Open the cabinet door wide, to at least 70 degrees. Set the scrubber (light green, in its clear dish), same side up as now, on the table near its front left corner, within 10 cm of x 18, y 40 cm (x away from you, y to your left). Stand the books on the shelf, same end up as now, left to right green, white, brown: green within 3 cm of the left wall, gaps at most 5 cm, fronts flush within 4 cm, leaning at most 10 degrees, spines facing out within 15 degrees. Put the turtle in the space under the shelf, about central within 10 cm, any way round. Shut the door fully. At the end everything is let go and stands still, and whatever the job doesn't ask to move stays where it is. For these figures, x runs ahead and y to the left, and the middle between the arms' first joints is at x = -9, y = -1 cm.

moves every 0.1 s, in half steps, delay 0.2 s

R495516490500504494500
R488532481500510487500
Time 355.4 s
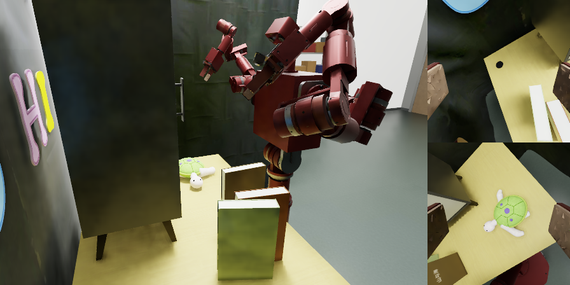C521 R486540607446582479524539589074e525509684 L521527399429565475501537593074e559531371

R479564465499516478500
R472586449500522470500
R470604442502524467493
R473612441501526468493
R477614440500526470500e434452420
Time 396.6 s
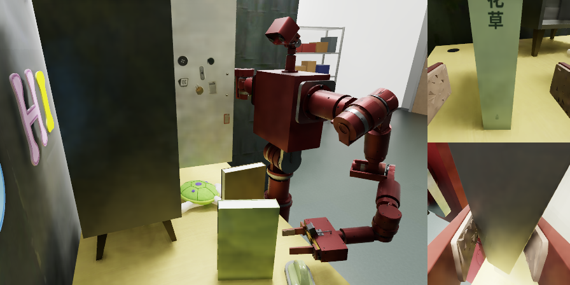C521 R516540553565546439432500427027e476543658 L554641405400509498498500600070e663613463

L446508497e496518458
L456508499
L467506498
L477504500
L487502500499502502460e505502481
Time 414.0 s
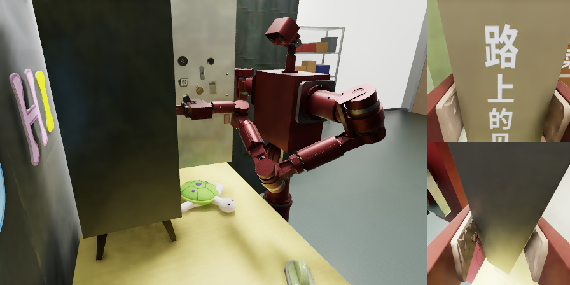C521 R516540553565546439432500427027e476543658 L452554467406503467467500594035e543593434

L458522480e490480471
L479522488e491480467
L492520493
L499512497500500500514
L500502500500500500513
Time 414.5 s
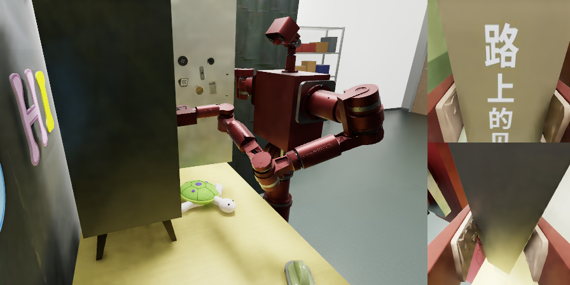C521 R516540553565546439432500427027e476543658 L444560463406504466466500594037e540588430

L500500500500500500507
hold
hold
hold
hold
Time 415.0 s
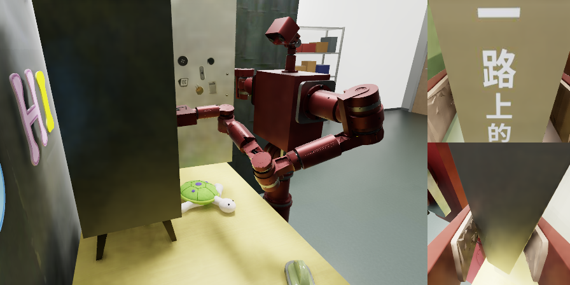C521 R516540553565546439432500427027e476543658 L445559464406504466466500594048e540588430

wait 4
L519500507
L536500513
L558502521
L577502528e498496499
L575532534495510496500e505506481
L569560534488518493500
L558592528484522490518
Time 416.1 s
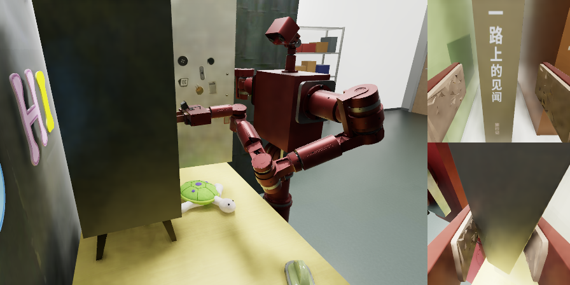C521 R516540553565546439432500427027e476543658 L460561470405503469469501595048e542591429

L547612528481528489518
L541620522481528487500e540536432
L539624521480528486500e538528431
L540618519480528486500
L544620520480528484500
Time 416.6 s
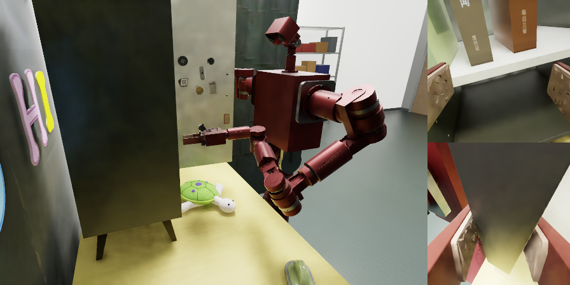C521 R516540553565546439432500427027e476543658 L474590478401511492494520598066e551601416

L550616521483526483500
L558614521481526482500
L567606520481524482500
L576602526481522482500
L582592526482520480500
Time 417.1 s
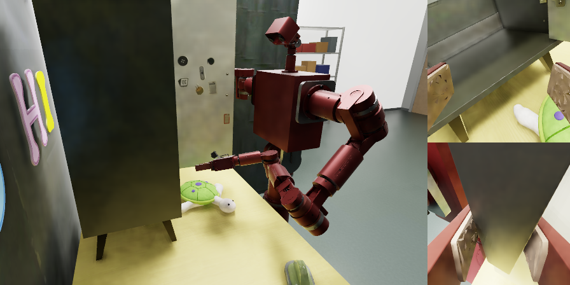C521 R516540553565546439432500427027e476543658 L490624485405529515525537590066e562607404

L592586528483520477500e540528496
L587570524483518477500e537528499
L586562521486516476500
L563542515492512482500
L540526508493508489500
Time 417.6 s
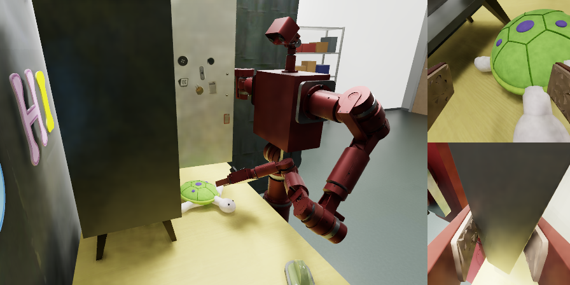C521 R516540553565546439432500427027e476543658 L513643492417550525548542577066e569612402

L518512502496504494500e516512504
L506504502e514510503
hold
hold
hold
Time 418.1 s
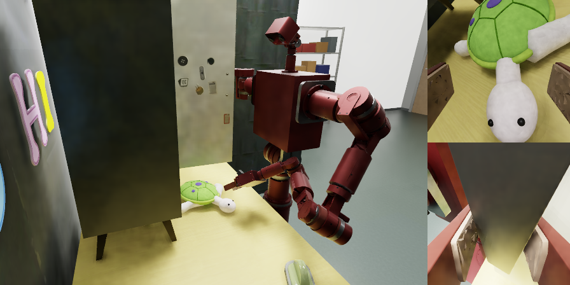C521 R516540553565546439432500427027e476543658 L517646492420554526552542575066e572614402

L503520497
L507542494
L483548500
L458550510e501506513
L448544513e495506519
L447536517
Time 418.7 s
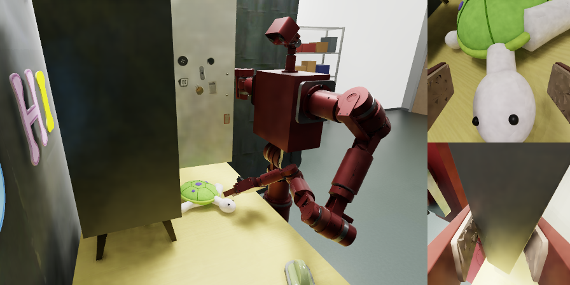C521 R516540553565546439432500427027e476543658 L513655492420554526552542574066e573615402

L459526513
L474516507
L488508504500498500460
L497500501500498500460
L500500500500500500460
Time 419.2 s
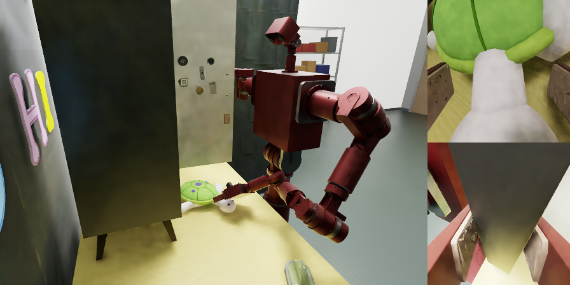C521 R516540553565546439432500427027e476543658 L505662495420554525552542574042e571615406

L498500499499500502468
L498500499499500502470
L500500500500500500470
L500500500500500500470
L504488501
L508474503
L509470503
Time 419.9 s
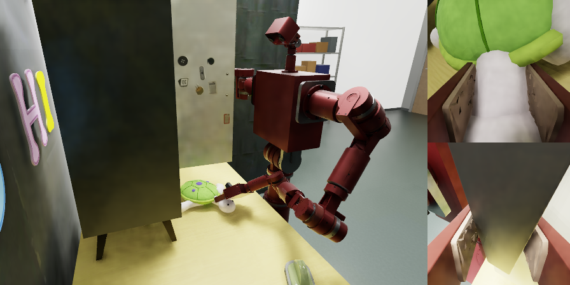C521 R516540553565546439432500427027e476543658 L505662495420554525552542575031e571615406

L508472503
L504486501
L501496503
hold
hold
